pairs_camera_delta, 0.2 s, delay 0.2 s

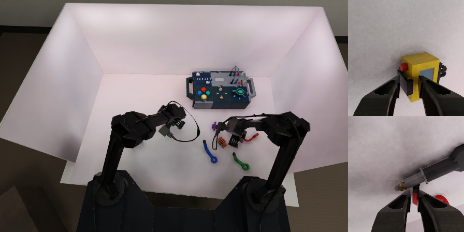R 373 122 934, 54 40 74, 44 -88 16, 7. L -41 20 961, -35 17 92, -77 -62 -18, 22. Camera 922, -1 -42 -91

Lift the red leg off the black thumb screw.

R: position x=+2 y=-10 z=-19 rotation rx=+1.6 ry=+1.6 rz=+2.2 grip=-7 | L: position x=+3 y=-4 z=-9 rotation rx=+0.0 ry=+0.3 rz=-0.5 grip=+13
